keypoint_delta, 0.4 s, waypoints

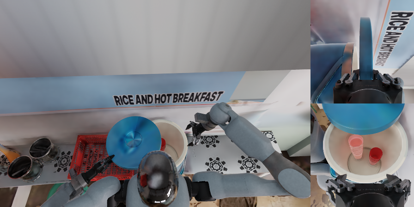R 177 957 407, -42 91 -1, 1 2 100, 101. L -240 990 308, 77 -1 64, -2 -100 1, 32. Camera 1395, -1 83 56, 100 1 0

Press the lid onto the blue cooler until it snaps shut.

R500500500500500495500500504 L542505562533512448534479448
